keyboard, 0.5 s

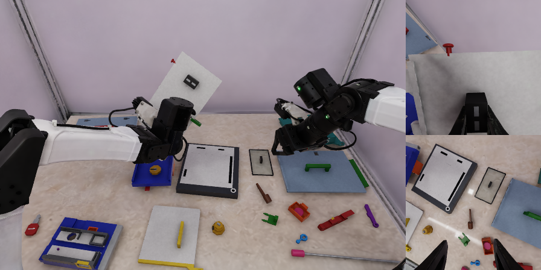R 218 472 501, -30 88 36, 91 14 40, 59. L -97 449 619, -13 26 96, 58 -76 28, 24. Camera 664, 0 65 76, 100 0 0

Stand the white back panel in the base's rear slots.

L> d50 f23 w16 i7 q2 l12 x24
